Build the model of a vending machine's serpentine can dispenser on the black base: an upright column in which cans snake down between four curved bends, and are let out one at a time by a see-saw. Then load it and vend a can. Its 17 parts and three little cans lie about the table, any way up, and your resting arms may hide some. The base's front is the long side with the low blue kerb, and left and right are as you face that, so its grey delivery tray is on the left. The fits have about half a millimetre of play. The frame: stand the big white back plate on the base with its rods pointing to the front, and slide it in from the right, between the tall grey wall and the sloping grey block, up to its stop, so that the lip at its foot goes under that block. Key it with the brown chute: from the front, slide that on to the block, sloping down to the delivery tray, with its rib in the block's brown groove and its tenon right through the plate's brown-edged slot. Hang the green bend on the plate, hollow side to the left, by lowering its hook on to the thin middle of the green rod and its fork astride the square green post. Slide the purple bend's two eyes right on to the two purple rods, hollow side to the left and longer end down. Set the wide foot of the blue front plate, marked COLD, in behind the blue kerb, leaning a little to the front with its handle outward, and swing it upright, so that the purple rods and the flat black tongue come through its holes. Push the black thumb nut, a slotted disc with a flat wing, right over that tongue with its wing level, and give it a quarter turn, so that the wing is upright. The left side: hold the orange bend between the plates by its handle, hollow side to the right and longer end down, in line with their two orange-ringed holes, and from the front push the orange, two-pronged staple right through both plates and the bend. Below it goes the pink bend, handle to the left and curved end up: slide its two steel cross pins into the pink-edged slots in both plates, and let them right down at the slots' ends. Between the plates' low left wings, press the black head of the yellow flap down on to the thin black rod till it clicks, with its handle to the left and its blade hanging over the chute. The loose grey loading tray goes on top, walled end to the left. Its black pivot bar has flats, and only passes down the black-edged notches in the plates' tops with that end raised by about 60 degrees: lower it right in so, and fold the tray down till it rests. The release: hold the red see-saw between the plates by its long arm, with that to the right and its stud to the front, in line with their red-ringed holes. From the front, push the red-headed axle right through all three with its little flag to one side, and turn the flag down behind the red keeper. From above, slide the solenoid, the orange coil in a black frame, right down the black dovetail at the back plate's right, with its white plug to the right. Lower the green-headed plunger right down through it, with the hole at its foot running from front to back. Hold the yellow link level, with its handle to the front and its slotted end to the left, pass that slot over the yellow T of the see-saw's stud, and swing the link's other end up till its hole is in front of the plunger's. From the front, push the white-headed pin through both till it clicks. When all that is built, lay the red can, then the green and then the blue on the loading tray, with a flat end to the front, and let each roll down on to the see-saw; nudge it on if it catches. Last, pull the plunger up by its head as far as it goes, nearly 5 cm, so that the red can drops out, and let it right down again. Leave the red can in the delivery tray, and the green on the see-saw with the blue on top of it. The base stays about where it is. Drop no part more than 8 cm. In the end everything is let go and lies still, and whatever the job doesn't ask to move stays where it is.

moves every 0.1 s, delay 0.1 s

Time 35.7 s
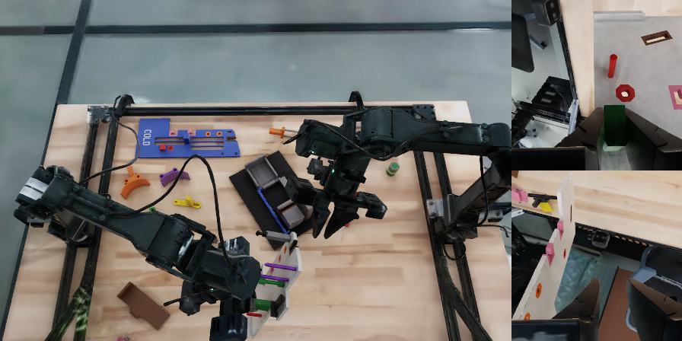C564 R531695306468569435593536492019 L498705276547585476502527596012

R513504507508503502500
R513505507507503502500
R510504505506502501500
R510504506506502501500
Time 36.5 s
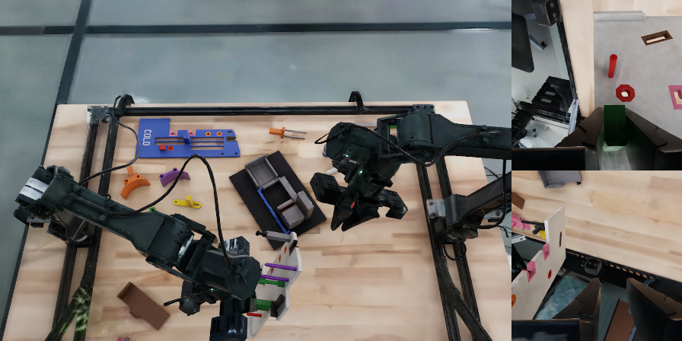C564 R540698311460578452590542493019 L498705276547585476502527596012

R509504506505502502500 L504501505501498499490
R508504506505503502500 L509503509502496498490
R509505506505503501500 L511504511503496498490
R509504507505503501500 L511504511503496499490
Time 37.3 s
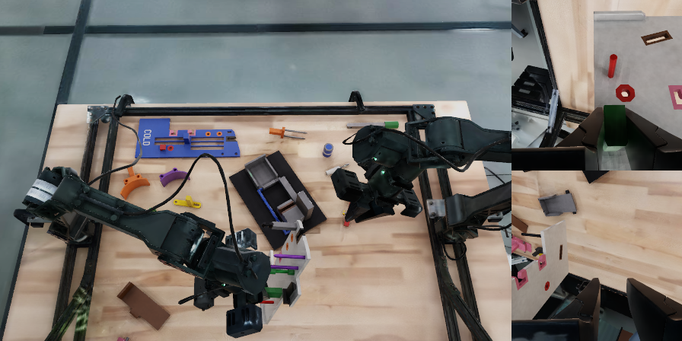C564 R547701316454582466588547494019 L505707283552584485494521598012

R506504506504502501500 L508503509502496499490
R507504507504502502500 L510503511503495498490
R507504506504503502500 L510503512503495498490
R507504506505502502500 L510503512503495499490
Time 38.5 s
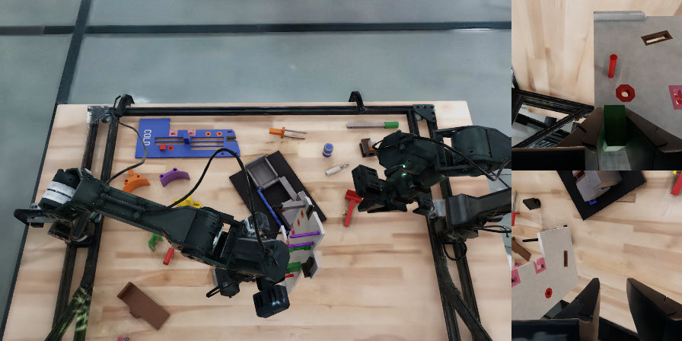C564 R555706323446583484584553495019 L515710296557582503478512597012

R507504506504502502500 L508503513503495498490
R507504506504503501500 L509503512503495499490
R506504506504503501500 L508504513503495499490
R505504506504502501500 L508502514503495498490
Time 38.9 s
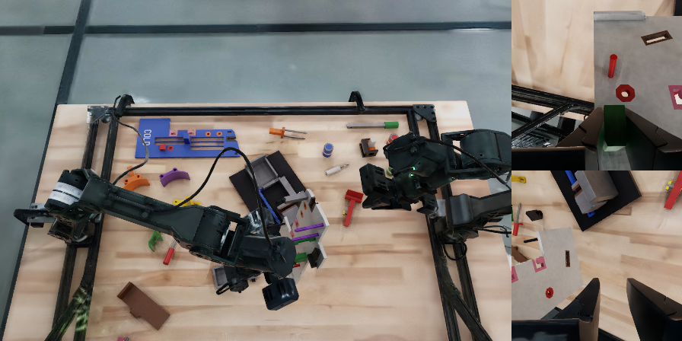C564 R557707326444582491583556495019 L518711300558581510472508596012

R505504506503502502500 L507503514503495499490
R505504506503502502500 L507504513503495499490
R505503505503502501500 L508503513503494499490
R505504505503502501500 L507502513503495499490
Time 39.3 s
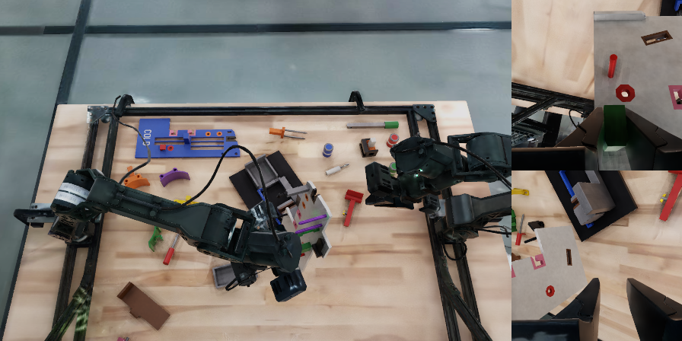C564 R559709328442581496581558495019 L521713306559579517466505594012

R505503505503502501500 L507502512503495499490
R503502503 L506503511502496499490
L505502511502496498490
L504502510502496499490
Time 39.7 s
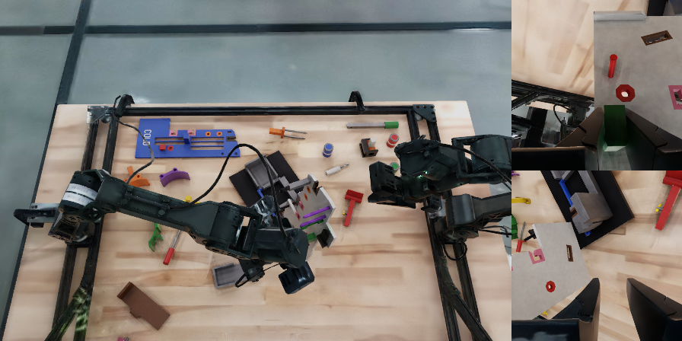C564 R561710329441581500581559495019 L523714311559577523460502592012

L504502509502496499490
L504502509502497499490
L503502508502497499490
L503502507502497500490
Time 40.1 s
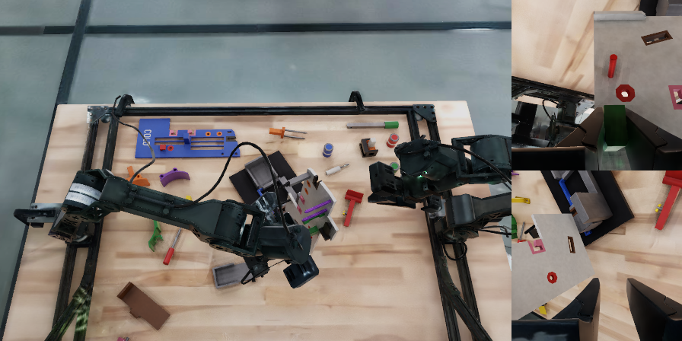C564 R561710329441581500581559495019 L525714315559576528456501590012

L503501506
L502501505501498499490
L502501505
L502501505501498500490
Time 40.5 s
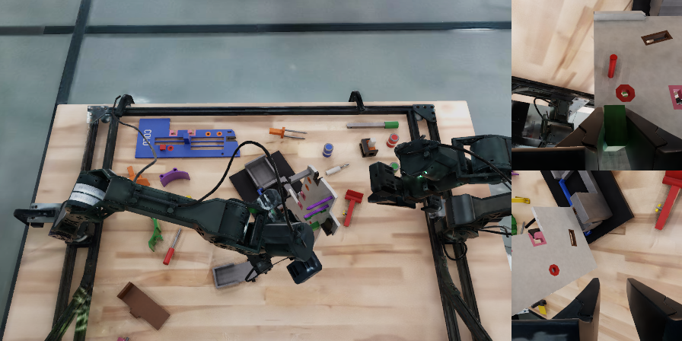C564 R561710329441581500581559495019 L526715317558575531453499588012

L502501505501498500490
L502501505502498500490
L501502505502498500490
L501501505
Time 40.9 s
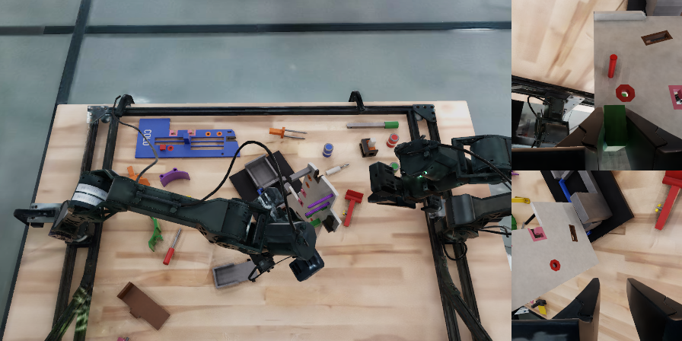C564 R561710329441581500581559495019 L527715319558574534451498587012

L501501506501498499490
L502501506
L502501505501498499490
L502502504501498500490
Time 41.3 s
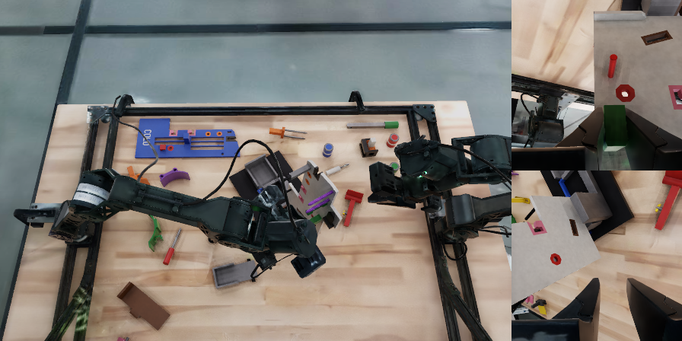C564 R561710329441581500581559495019 L527715321558573536449497586012

L501501503
hold
hold
hold
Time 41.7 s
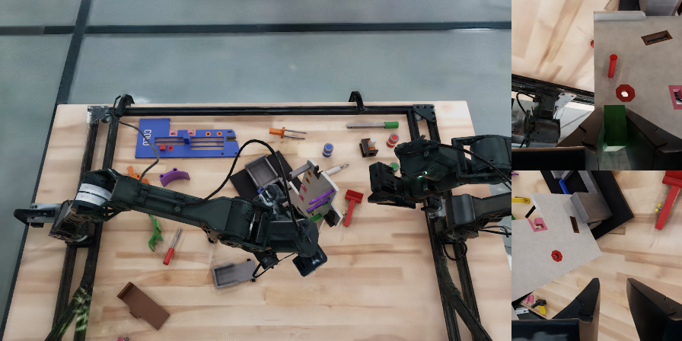C564 R561710329441581500581559495019 L528716322558573537448497586012

hold
L501500501
L503501501
L505501502
L503501501
L503501501500501499490
L504502501
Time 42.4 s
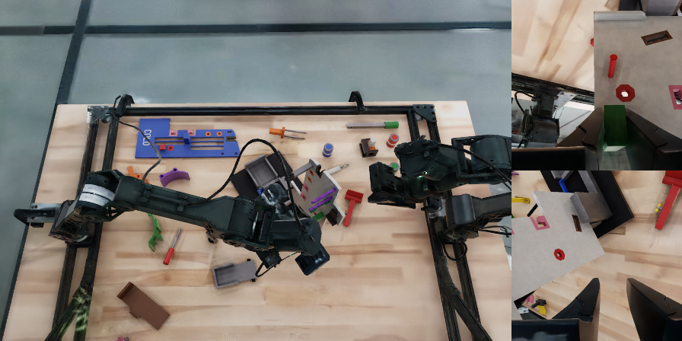C564 R561710329441581500581559495019 L529716323558573538448497585012

L505502502
L503501501
L501503500
L500504501
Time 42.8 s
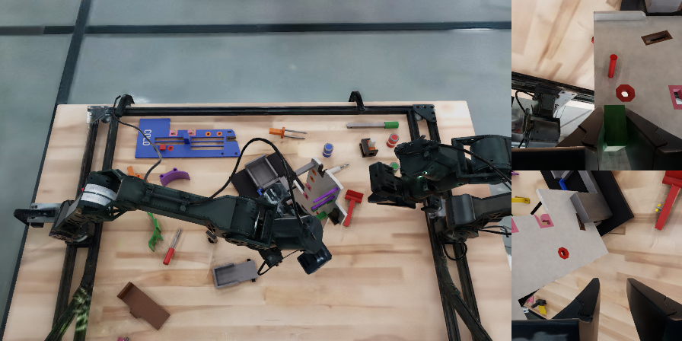C564 R561710329441581500581559495019 L530717323558572537449498586012

L500505500
L500505500
L500505500
L500505500
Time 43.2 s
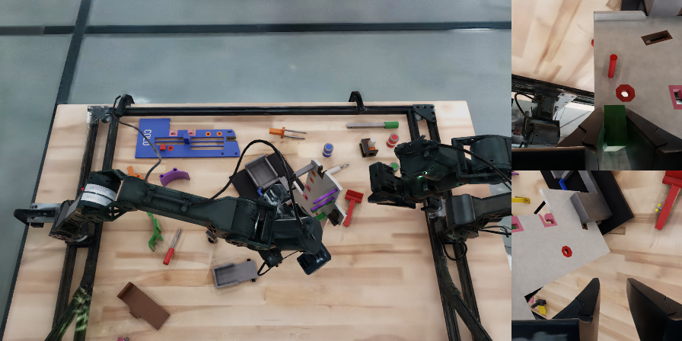C564 R561710329441581500581559495019 L530718323558572537449497586012

L500504500
L500506500
L500505499
L500505500
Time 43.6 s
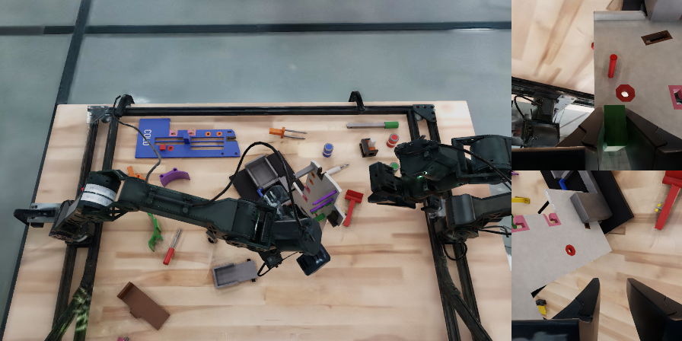C564 R561710329441581500581559495019 L530720323558572537449497586012

L500505500
L500506500
L500506500
L500506500
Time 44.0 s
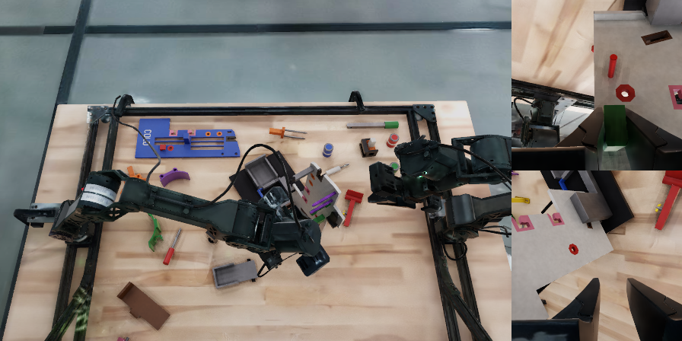C564 R561710329441581500581559495019 L530722323559572537449498586012

L500506500
L500506500
L500507500
L500505500
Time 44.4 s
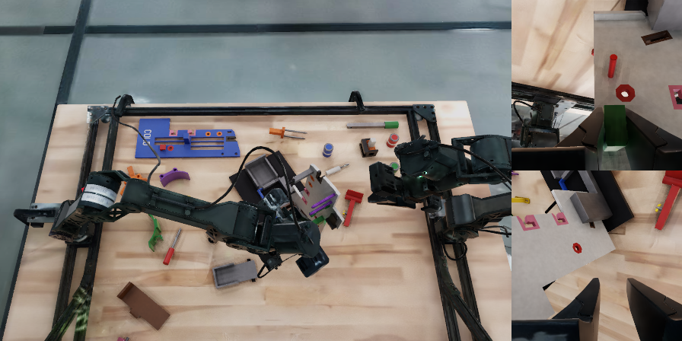C564 R561710329441581500581559495019 L530724323559572537449498586012

L500506500
L500506500
L500506500
L500506500
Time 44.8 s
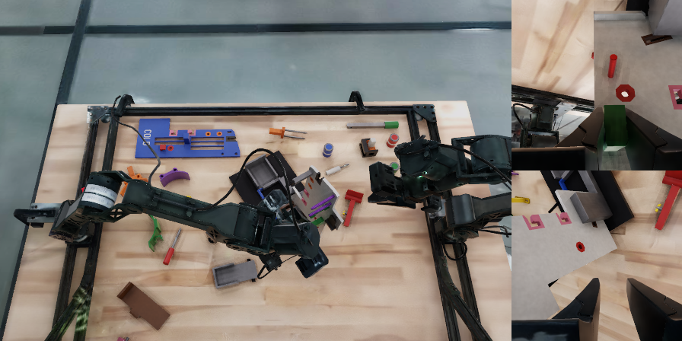C564 R561710329441581500581559495019 L530726323559572537449498586012

L500506500
L500506500
L500506500
L500505500
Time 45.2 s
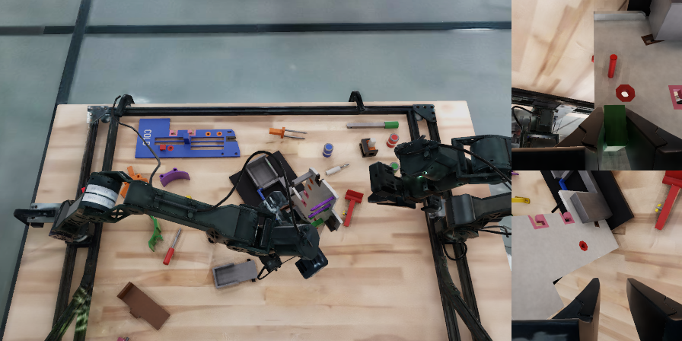C564 R561710329441581500581559495019 L530728323559572537449498586012

L500504500
L500502500
hold
L500502500
hold
L500501500501500500514
hold
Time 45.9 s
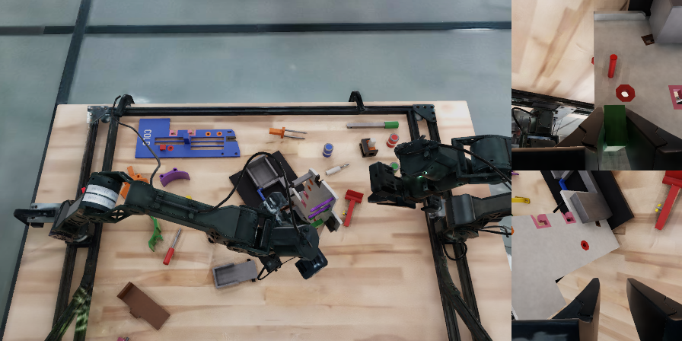C564 R561710329441581500581559495019 L530728323559572537449497586012

hold
L499501500500500500491
L499501500500500500490
L500500500500500500493
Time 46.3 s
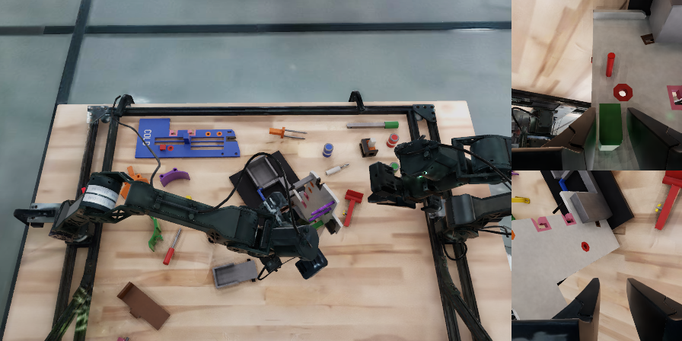C564 R561710329441581500581559495019 L530729323559572538449497586019

hold
hold
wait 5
L499500502
L498500503
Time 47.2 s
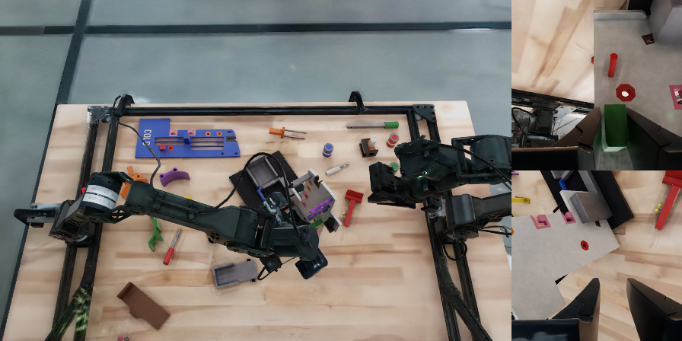C564 R561710329441581500581559495019 L530729323559572538449497586015

L497501504
L497500504
L497500505
L500500500
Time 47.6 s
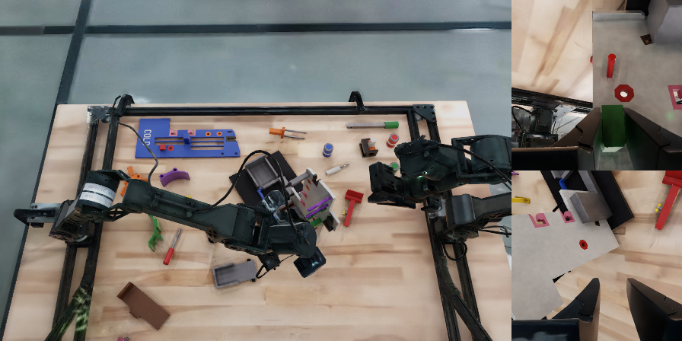C564 R561710329441581500581559495019 L530728324560571537449498586015

L500500500
hold
hold
hold
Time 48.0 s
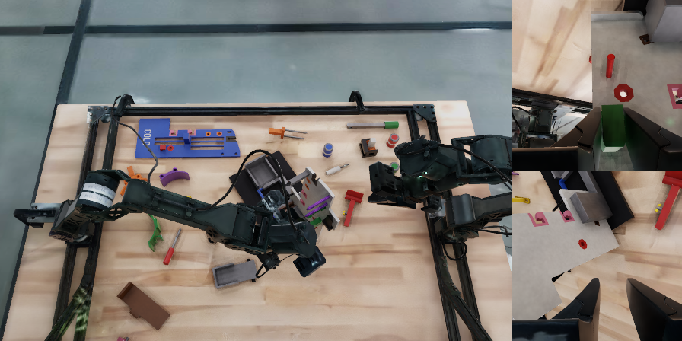C564 R561710329441581500581559495019 L530728324559571537449498586015

L501500499
L502502498
L503501497
L502501498
L501500498
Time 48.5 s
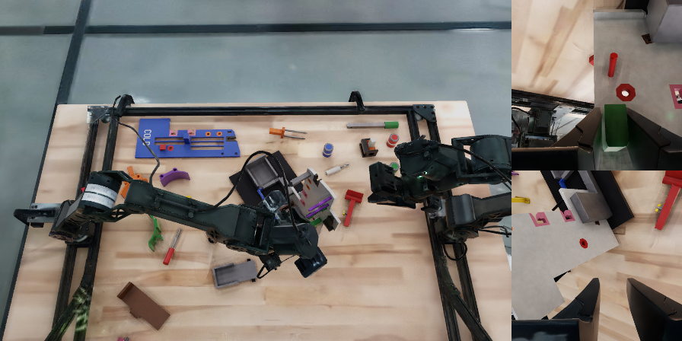C564 R561710329441581500581559495019 L530729324559571538449497586015

hold
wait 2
L500501499500502498500
L499500499499504497500
L498500500499503498500
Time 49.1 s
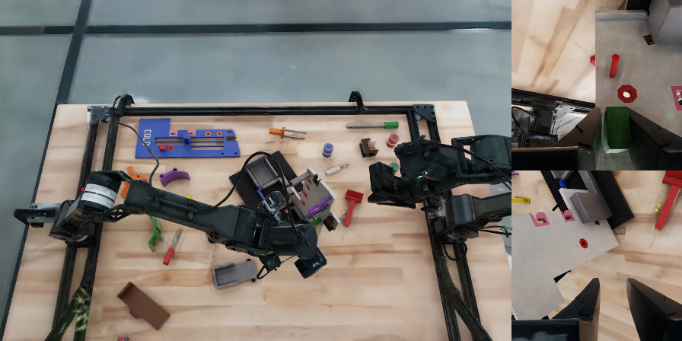C564 R561710329441581500581559495019 L530729324560571537449498586015

L498499501
L499499502
L499500502
L499500502
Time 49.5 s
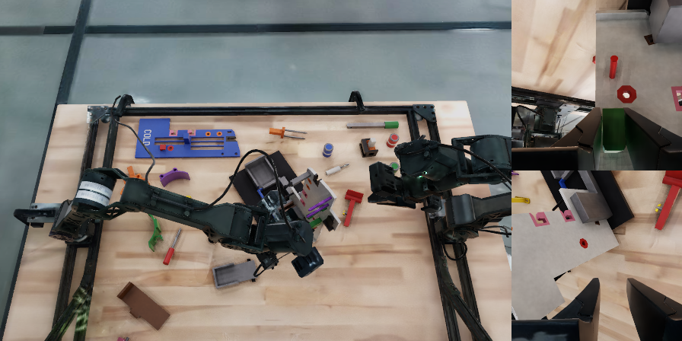C564 R561710329441581500581559495019 L530729324562570535451499587015

L498500502
L498500503
L498500505
L497500505
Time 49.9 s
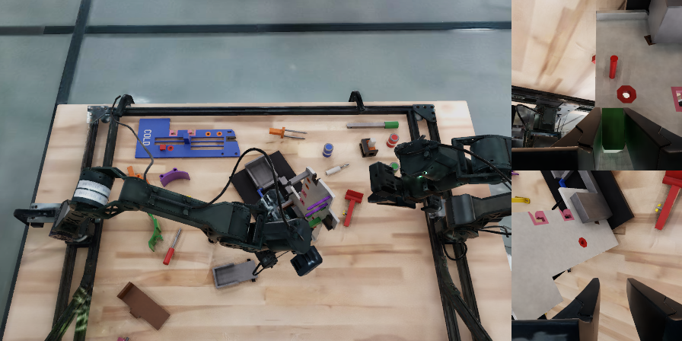C564 R561710329441581500581559495019 L529729325562570535451500587015

L497500506
L498500503
L498501503
L498500503
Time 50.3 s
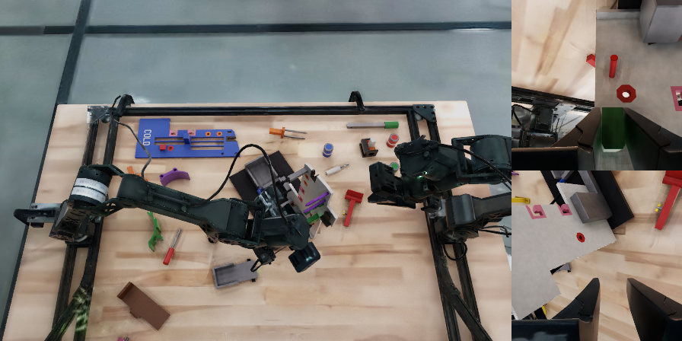C564 R561710329441581500581559495019 L528729326562570535451500587015

L498499504
L497500505
L498500503
L498500503
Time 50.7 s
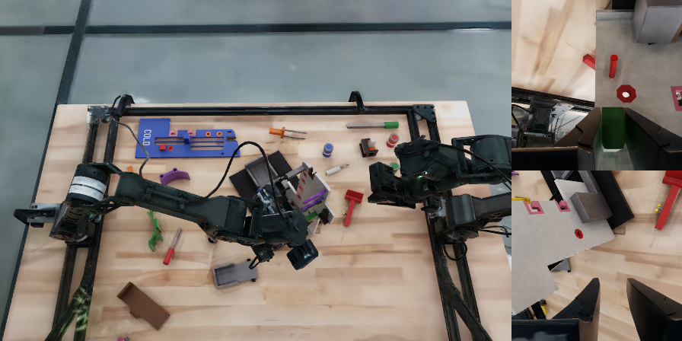C564 R561710329441581500581559495019 L527729328562570535451500587015

L498501504
L498501505
L498500505
L498500502
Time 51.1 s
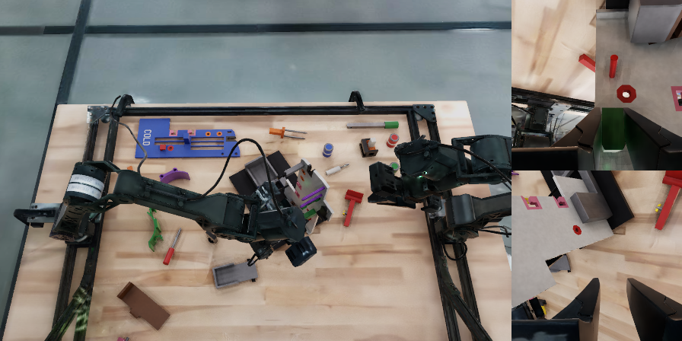C564 R561710329441581500581559495019 L527729329562570535451500587015

L498500502
L498500504
L498500505
L497500505
